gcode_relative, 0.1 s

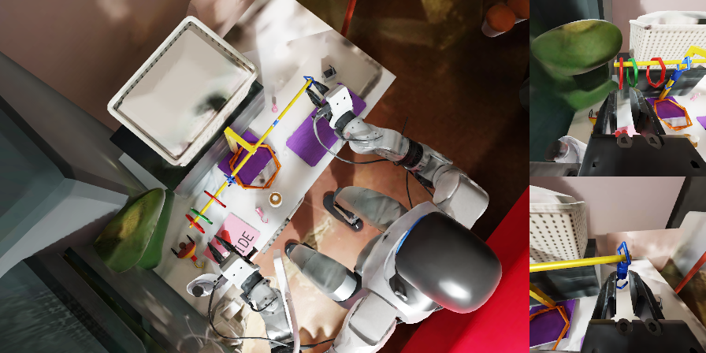R 373 -195 204, 96 -20 -20, -20 -98 1, 14. L 319 218 216, 97 -10 -22, -11 -99 0, 14. Camera 246 141 1170, 8 -11 -99, -78 -63 0

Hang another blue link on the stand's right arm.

T1 G91 G1 X0.0 Y13.8 Z0.2 A0.0 B0.0 C0.0 S0.0
T2 G91 G1 X0.0 Y0.0 Z0.0 A0.0 B0.0 C0.0 S13.0
